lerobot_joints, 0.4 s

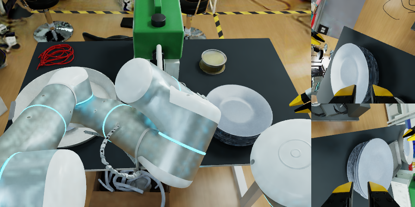R joints -121 99 -50 108 -18 29 -115, 593 -453 158, 10 64 -76, 28 72 64, 24. L joints -6 23 88 139 -42 183 111, 556 -146 165, 24 -61 -76, -45 62 -64, 24. Camera 57 38 845, 63 -2 -78, -2 -100 1
{"right_j1.pos": -120.6, "right_j2.pos": 99.4, "right_j3.pos": -49.6, "right_j4.pos": 107.6, "right_j5.pos": -17.8, "right_j6.pos": 28.9, "right_j7.pos": -115.3, "right_grip.pos": 17, "left_j1.pos": -5.9, "left_j2.pos": 23.3, "left_j3.pos": 88.3, "left_j4.pos": 139.3, "left_j5.pos": -42.2, "left_j6.pos": 182.8, "left_j7.pos": 111.0, "left_grip.pos": 17}

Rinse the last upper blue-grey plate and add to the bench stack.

{"right_j1.pos": -120.6, "right_j2.pos": 99.4, "right_j3.pos": -49.5, "right_j4.pos": 107.6, "right_j5.pos": -17.8, "right_j6.pos": 28.9, "right_j7.pos": -115.3, "right_grip.pos": 17, "left_j1.pos": -5.8, "left_j2.pos": 23.3, "left_j3.pos": 88.5, "left_j4.pos": 139.3, "left_j5.pos": -42.4, "left_j6.pos": 182.9, "left_j7.pos": 111.0, "left_grip.pos": 17}
